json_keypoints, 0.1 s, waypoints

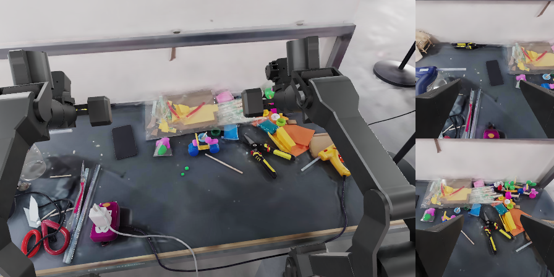R 356 -225 270, 75 1 -66, 3 -100 2, 86. L 367 250 269, 73 2 -68, 2 -100 -1, 86. Camera -132 3 699, 66 -9 -74, -13 -99 0
{"right": {"points": [265.5, -225.6, 348.9, 354.2, -171.7, 268.8, 357.0, -277.4, 270.6]}, "left": {"points": [279.7, 247.1, 350.8, 368.5, 197.0, 268.3, 366.2, 303.0, 269.6]}}

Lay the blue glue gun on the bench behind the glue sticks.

{"left": {"points": [341.8, 350.1, 332.3, 413.7, 311.2, 229.7, 397.7, 415.9, 233.6]}}
